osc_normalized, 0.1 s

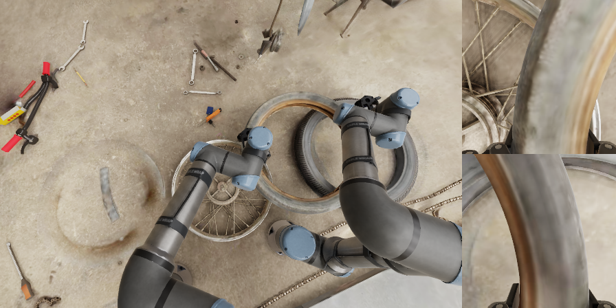R 317 -719 134, 1 0 -100, -6 -100 0, 61. L 347 -226 137, -1 0 -100, -6 -100 0, 65. Camera 163 -61 1051, 27 -10 -96, -35 -94 0

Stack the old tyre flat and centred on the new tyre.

[-0.011, -0.034, 0.002, 0.000, 0.000, 0.000, 0.53, -0.013, -0.034, -0.001, 0.000, 0.000, 0.000, 0.42]
